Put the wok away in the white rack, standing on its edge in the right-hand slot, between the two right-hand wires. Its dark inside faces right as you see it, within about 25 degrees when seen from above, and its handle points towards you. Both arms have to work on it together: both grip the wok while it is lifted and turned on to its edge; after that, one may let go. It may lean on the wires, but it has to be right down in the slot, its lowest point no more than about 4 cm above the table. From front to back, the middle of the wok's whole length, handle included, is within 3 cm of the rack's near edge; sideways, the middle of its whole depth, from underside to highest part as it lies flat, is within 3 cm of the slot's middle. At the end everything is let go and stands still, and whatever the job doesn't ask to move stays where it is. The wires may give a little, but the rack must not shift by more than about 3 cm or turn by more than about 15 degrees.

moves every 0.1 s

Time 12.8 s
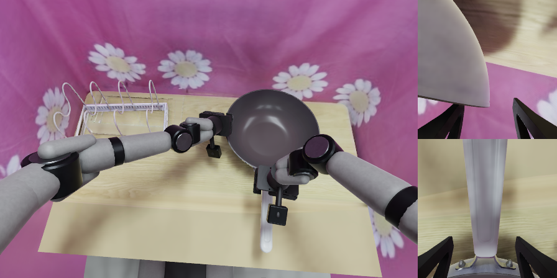C564 R543675296498600492402500519062e573569244 L516681364544563564410531531049e430606290

R500506498 L505505502
R499506498 L504504502
R500506498 L503505502
R500506498 L503504502
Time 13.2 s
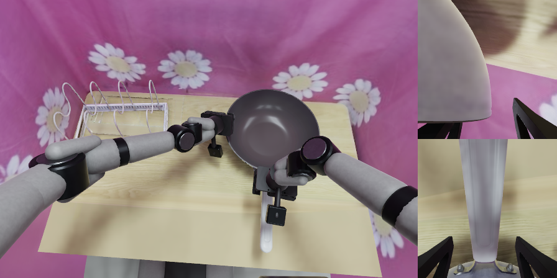C564 R543676296498600492402500519062e573570244 L517682365544563564410531531049e433607290

R500505498 L503504502
R500505498 L503504502
R500504498 L503503501
R501505498500500500490 L503503501499501499486
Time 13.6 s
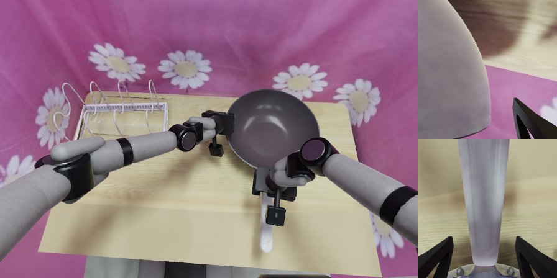C564 R543678296498600492402500519060e573571245 L518684366544563564410531531046e435608290

R500506498500500500490 L503503501499501499486
R500506498500500500494 L502503502500500499493
R500506498 L503504502
R500506498 L504504502
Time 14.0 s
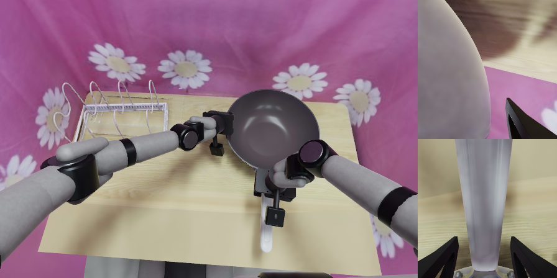C564 R543680296498600492402500519052e573572245 L519685367544563564410532531035e437608289

R500505498 L503502501
R500503498499500500460 L502501499499501500465
R500501498499501500460 L501501499500501500465
R500501498500501500462 L500500500500500500478
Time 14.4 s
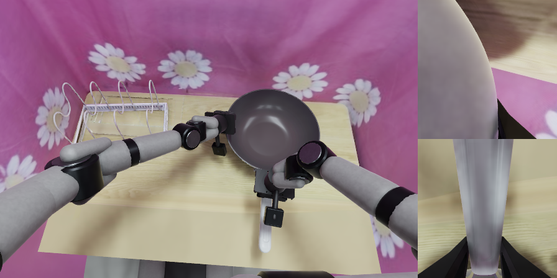C564 R542681296497600492402499520030e573572246 L521684367545563563411533531010e439609289

R502500498500500499471 L498500501501501500490
R502500498499499499471 L498501500501501500491
R502500498500500499470 L498501500500501500491
R501500498 L498501500
R501500498
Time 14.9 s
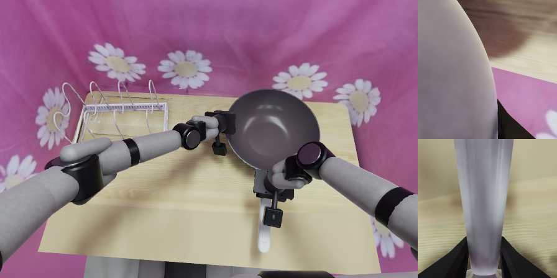C564 R542681296497600492402499520030e573573246 L521684367546563563411533531010e439609289

R502500499
R503500499
R503500499
R502500499
R502500499
R502500499
R502500499
R502500499
R502500499
R503500499
R503500499
R500498499500499502490 L496496500501500503491
R498495499500499504490 L493490500501500505491
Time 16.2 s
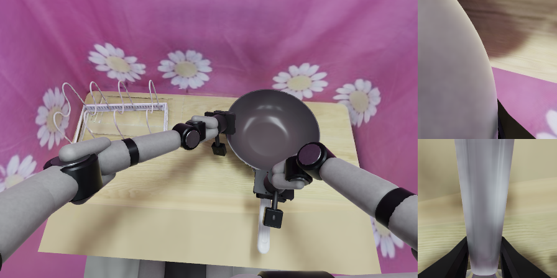C564 R541681295496600492402497520030e573572245 L520684366545563563411532532010e438608289

R496493500501499505490 L489487502501499507491
R495493501501500505490 L490486504502499507490
R497492502501500504490 L491484505502499506490
R497491503501499504490 L491482505502498506490
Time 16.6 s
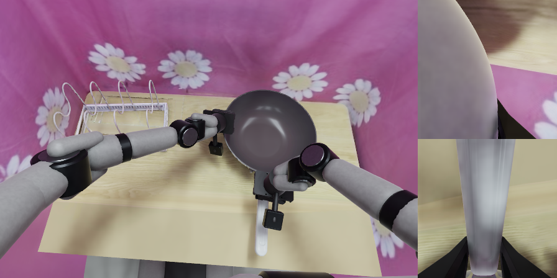C564 R539679294488599492402490519030e573572244 L518680365541566563409525532010e434604291

R496489504502499504490 L490480506502498505490
R496489505502499504490 L490478507503498505490
R498488506503500503490 L491477508504498505490
R498487506503500503490 L491475509504498505490
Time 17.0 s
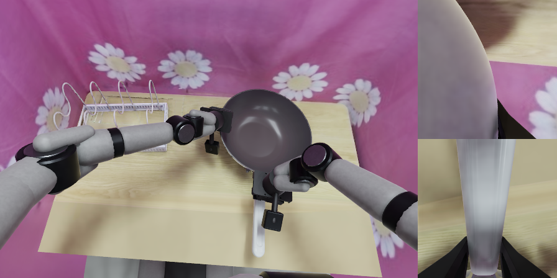C564 R536677293482598493403483519030e573571243 L514676364536569563407519532010e431600291

R499487507503500503490 L492475509504498505490
R499489507503499503490 L492477509503498504490
R498489507502499503490 L493477508503498504490
R498488507502499503490 L493477508503498504490
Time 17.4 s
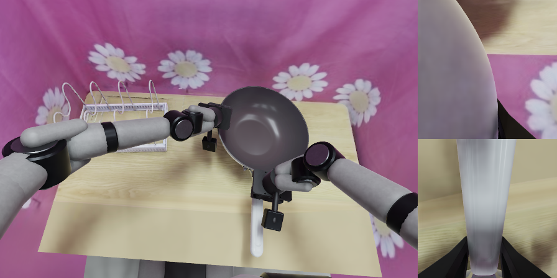C564 R534674294476597494404478518030e573569242 L512671365532570564406514532010e429595292

R498487506503500503490 L492476508504498505490
R498486506503500503490 L493475507504498505490
R498486506502500503490 L492475508504498505490
R496487506502499504490 L492475508503498505490
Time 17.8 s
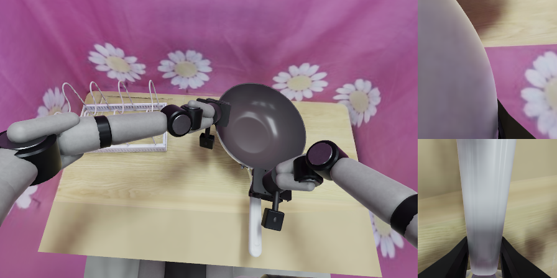C564 R532671294471596495405472517030e573568241 L510666365528571565405508532010e427591292

R496487506502500504490 L493474507503499505490
R498488506502500503490 L493477507503498504490
R498487506503500502490 L493478507504498504490
R497487505503500502490 L493477506504498504490
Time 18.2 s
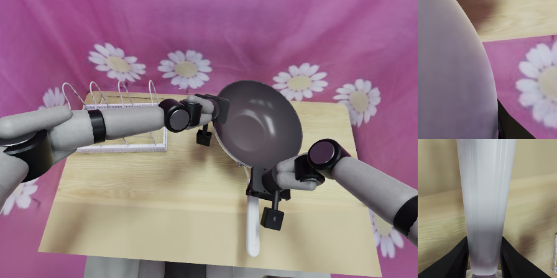C564 R529667294466594496407467517030e573567240 L508661365524571566405503531010e426586292

R498486506502500503490 L492474507503498504490
R496486506502500504490 L492474507503498505490
R496486506502500504490 L493476506503499505490
R497486506503500503490 L493475506504499504490
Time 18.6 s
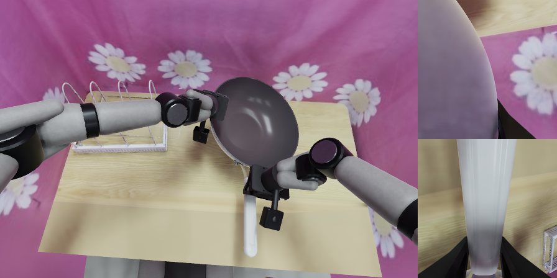C564 R527664294461592496409462516031e573566239 L505656364520572566405498531010e424582292

R496485506503500503490 L492475506504498505490
R497486506502500503490 L493477506503498504490
R497486507502500503490 L493477506503498504490
R496486507502500503490 L492476506503498505490
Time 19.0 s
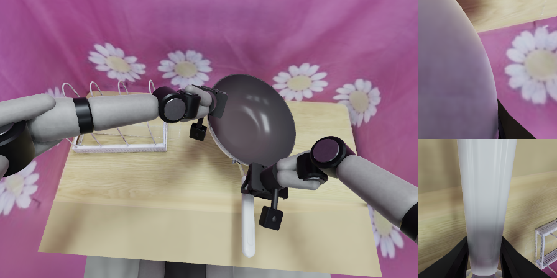C564 R525661294457590497411458515031e573565238 L503651364516572567405493531010e423578292

R495485507503500504490 L492474506504499505490
R496485507503500503490 L493473506504499505490
R496485507503500503490 L493473506504498505490
R496484506503500503490 L493473505503498505490
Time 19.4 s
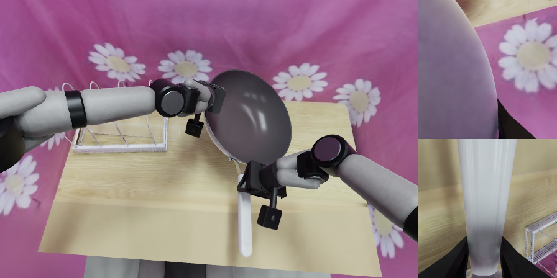C564 R522657294453588498413453514031e573564237 L501646364512572568406487531011e423573291

R496484506503500504490 L493474505503498504490
R497486507502500503490 L493476506503498504490
R496487507502499503490 L493476506504498504490
R495487506502500503490 L493474505504498504490
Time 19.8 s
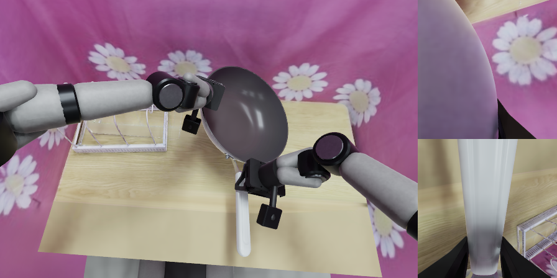C564 R520654294449586498415449513031e573563237 L498641364509573568406483530011e422570290

R494485506503500504490 L492472505504498505490
R494485506502500504490 L492472506504498505490
R495485506502500504490 L494472505504499505490
R494485506502500504490 L493472505504499505490
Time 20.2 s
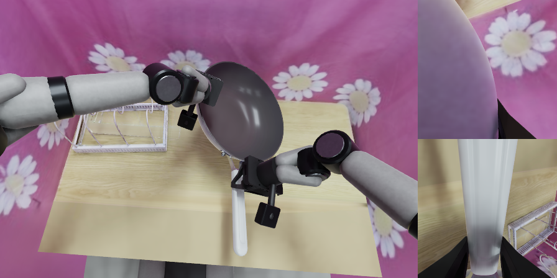C564 R517650295444583499417445512031e573562236 L496636364505572569407478529011e422566289

R494485505502500504490 L492472505504498505490
R496486505502500503490 L493474505504498504490
R495487505502500504490 L494475504504498505490
R494486505502500504490 L493474504504499505490
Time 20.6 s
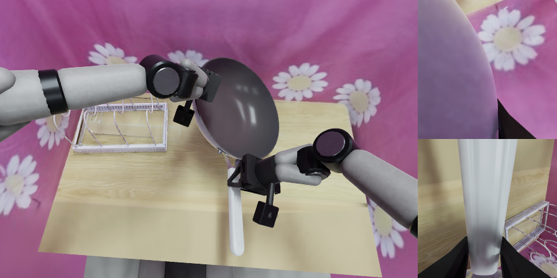C564 R514647295440580499420441511031e573562236 L494631364501572570408473529011e422562288

R493485505502500504490 L493472504504499505490
R493484505502500505490 L493471504504498505490
R494485505502500505490 L493471504504498506490
R494486505502500504490 L493472504504498505490
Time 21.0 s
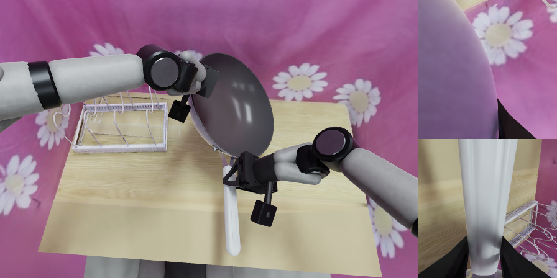C564 R511643295436577499424436510031e573561235 L491625364496571570410468528011e422558286

R493485505502500504490 L493472504504499505490
R494486506503500504490 L494473504504499504490
R494487505502500504490 L493473504504498505490
R493486505502500504490 L492473503504498505490
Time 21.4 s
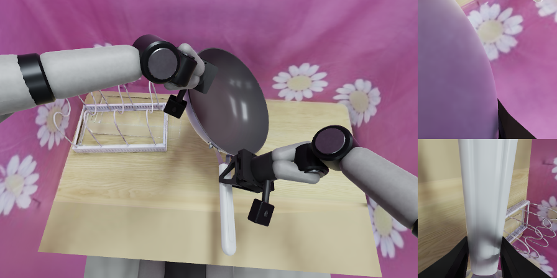C564 R509640295432574499427433510031e573561235 L489620364493570571411463528011e423555285

R492485505502500505490 L492472504504498506490
R491484506503500505490 L492471504504498506490
R492485506503500505490 L492471504504498506490
R492485506502500505490 L492472504504498505490
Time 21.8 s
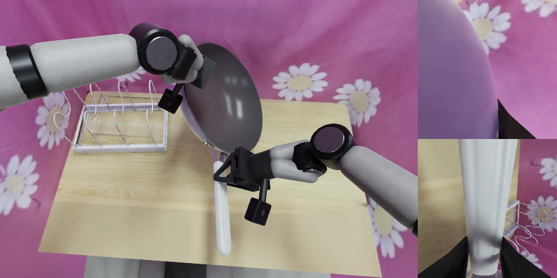C564 R505636295428569500431428508031e573561235 L487615364488569571414457527011e423552283

R492486506502500504490 L491472504504498505490
R492487505502500504490 L492474503504498505490
R491487505502500505490 L491473503504498506490
R490486505502500505490 L491472504504498506490
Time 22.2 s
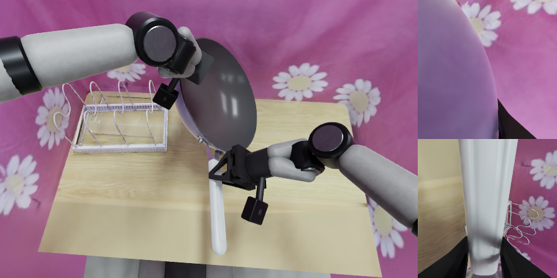C564 R502633295425566500435425508031e572560235 L485610364484568572416453526011e424549282

R489485506503500505490 L490470504504498506490
R490486506503500505490 L491470503505498506490
R490486505502499505490 L490471503505498506490
R489485505502499505490 L490471503504498506490
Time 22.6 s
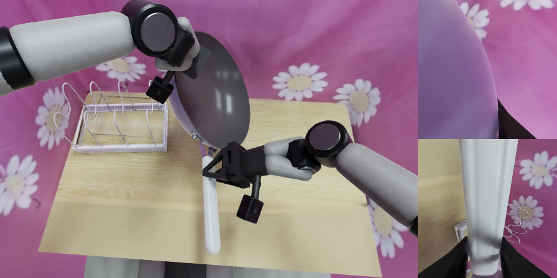C564 R499629295421561500439421506031e572560235 L482605364480566572418448525011e425546280

R488485505502499506490 L490470503504498507490
R490487505502500505490 L492472502504498506490
R490488504502500505490 L492474502504498506490
R488487504502500506490 L491473502504498506490
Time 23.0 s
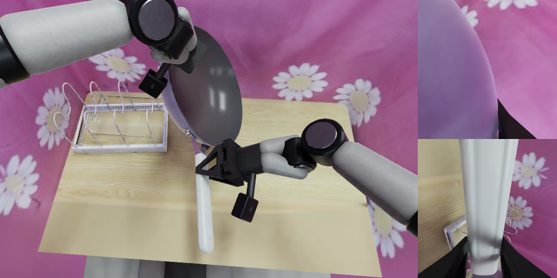C564 R495625296417556500444417505031e572561236 L479600364475564573422443524011e426543278

R487487505502500506490 L490471502505498507490
R486487504502499506490 L489471502505498507490
R486487504502499506490 L490471501505498507490
R485487503502499507490 L490471501505498507490
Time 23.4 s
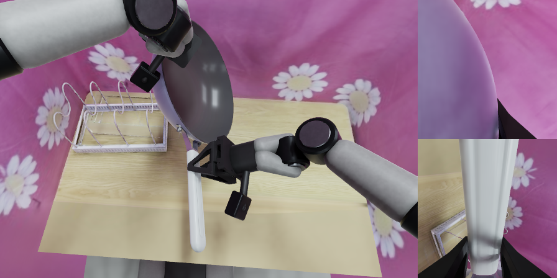C564 R491622296414551500449414503031e572561237 L476595364470561573426437523011e427541276

R485487503502500507490 L490471501504498507490
R489489503501500506490 L493475501504498506490
R489490504501499505490e503508505 L492475501504498506490
R486490503502499506490e503510506 L491474501505498507490
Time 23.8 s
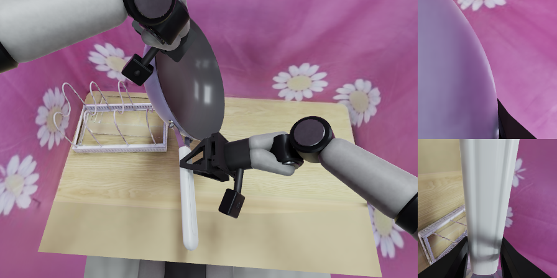C564 R487619297411545500455411501031e573563239 L472590364465558574430432521011e429539275

R483489502501500508490 L490474499504498508490
R485491502501499507490 L492475499504499507490
R484489503502499507490 L491473500505498507490
R483488503502499507490 L491471500505498507490
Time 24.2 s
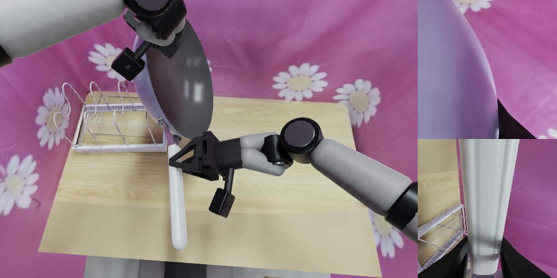C564 R481617297408538499462408500031e573566241 L469586363460555574435427520011e430538273

R485489502502499507490 L492474499505499507490
R484491503502499507490 L492476499505499507490
R483491502502499507490 L491476499505498507490
R482491502502499507490 L490476499505498508490
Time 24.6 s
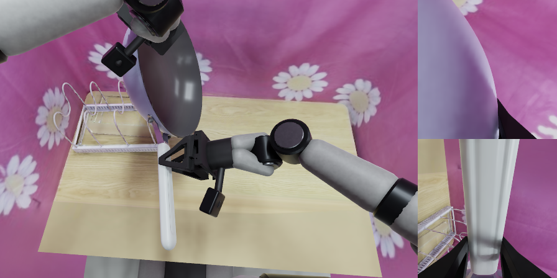C564 R476615297405532498468405499031e573569244 L465583363455551574440422518011e430536272

R482491503502499508490 L490475499505498507490
R482491503502499508490e501517511 L491476499505499507490
R482491503502499508490 L491476499505499507490
R483492502501499507490 L492477499504499507490
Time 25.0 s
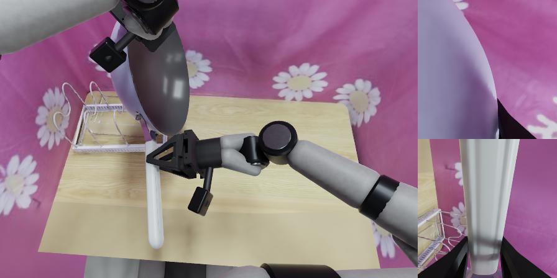C564 R470614297403525497475403497031e573574247 L461580363451546574446417516011e431535271

R483493501501499507490 L492478499505499507490
R483493502502499507490 L492478499505499507490
R482494503502499507490 L491478498505499507490
R482494502502498507490e498524511 L491479498505499507490
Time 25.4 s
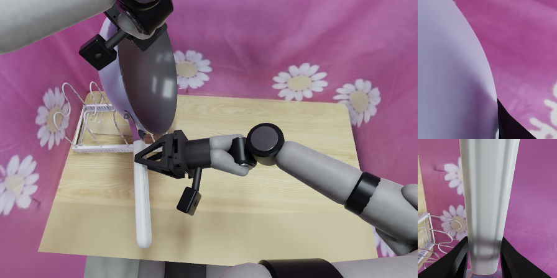C564 R465613298402518496482402496031e573579251 L457578363447542573452414514011e431534270

R482493502502498507490e498526511 L492479499505499507490
R482494502501499507490 L493480498505499507490
R482494501501499507490 L493481498504499507490
R486493502502499506490 L495479498505500506490
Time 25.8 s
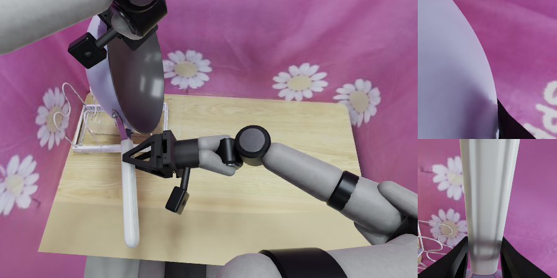C564 R459612298401511495489401495031e572587255 L452576362443538573457410513010e430534269

R487494502502499505490 L496480499505500505490
R488495503501500505490e496521506 L496481499505500505490
R487495502501500505490e496523505 L496482499504500505490
R488494501501499505490 L496484498504500505490
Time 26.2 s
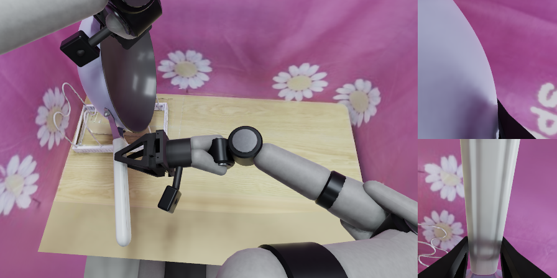C564 R455612298400507494493400494031e570593257 L449575362441535573461409512010e430533268

R489495501501499504490 L497484498504500504490e504494492
R490494503501500504490 L498483499504500504490e505493492
R492495503501500503490 L500482500504500504490
R493495503501500503490e496518502 L501483500504500503490
